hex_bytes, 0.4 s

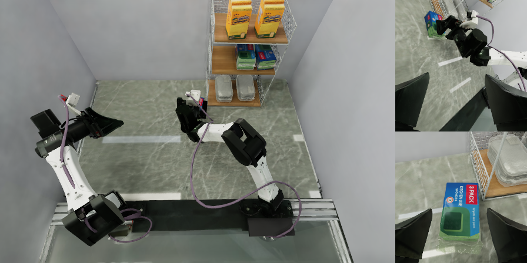R -7 841 652, 15 18 97, 99 0 -15, 85. L -286 641 415, 67 18 72, 59 -71 -38, 84. Camera 951, 1 86 51, 100 -1 0

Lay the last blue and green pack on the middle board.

7727F88177DB7FD7F900080080080080080080000D
